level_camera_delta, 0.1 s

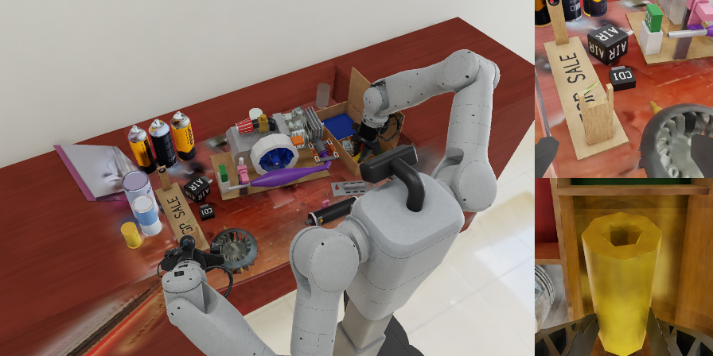R 318 1137 1060, -16 98 -9, 44 -1 -90, 30. L -188 983 606, -6 57 82, 99 -3 10, 82. Camera 1178, 0 76 65, 100 0 0

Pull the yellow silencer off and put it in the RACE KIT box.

R499503500500500500470
